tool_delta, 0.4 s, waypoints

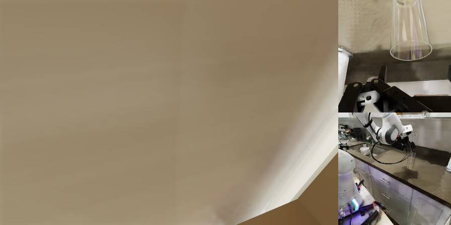R 96 795 930, 67 74 11, -16 0 99, 87. Camera 997, 0 58 82, 100 0 0

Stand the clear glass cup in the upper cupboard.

R531499580501501500501
